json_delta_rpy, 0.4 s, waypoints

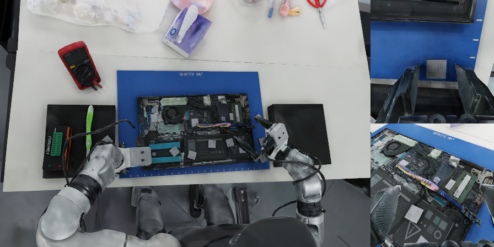R 294 -138 91, 65 61 -45, 65 -75 -8, 86. L 211 206 17, 1 -26 -97, -100 -8 1, 39. Camera 150 200 858, 20 -20 -96, -3 -98 19

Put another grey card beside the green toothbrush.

{"right": {"position": {"x": 0.0, "y": -0.1, "z": 0.0}}, "left": {"position": {"x": 2.3, "y": -0.2, "z": -1.5}, "rotation": {"roll": 0.1, "pitch": -0.6, "yaw": 0.4}, "grip": 0.00}}
